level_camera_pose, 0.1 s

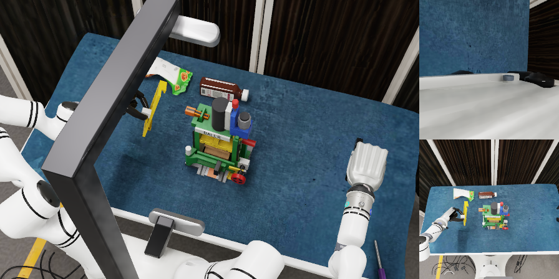R 363 1221 639, -15 84 52, 27 -48 84, 47, tips -14 70 142, -26 132 141, -27 81 80, -45 84 77, -63 89 72. L -173 1266 810, 81 55 -21, 1 33 94, 20, tips 11 81 138, 24 120 137, 30 85 81, 49 88 78, 67 93 74. Camera 1502, 0 87 50, 100 0 0
R591805410485584552527452584047t500500500i500500500m500500500r500500500l500500500 L457817453581555479501533594020t500500500i500500500m500500500r500500500l500500500

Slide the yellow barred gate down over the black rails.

R591805410485584552527452584053t500501500 L459813451587547484494543590000
